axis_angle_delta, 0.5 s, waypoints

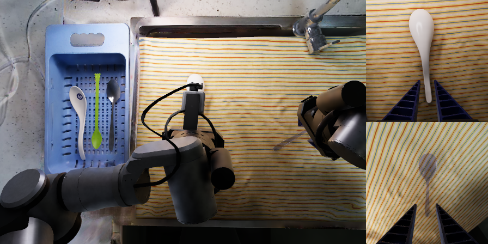R 304 -217 54, 0 0 -100, -86 -52 0, 36. L 306 19 20, 31 -3 -95, -7 -100 0, 28. Camera 296 2 870, 4 5 -100, 0 -100 -5

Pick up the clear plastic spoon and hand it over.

right position: 0.2 -0.2 0.0; rotation: -0.56 0.02 -0.83 0.3; gripper: 3.7
left position: 0.0 0.2 4.4; rotation: 0.78 0.63 0.06 0.3; gripper: 2.9
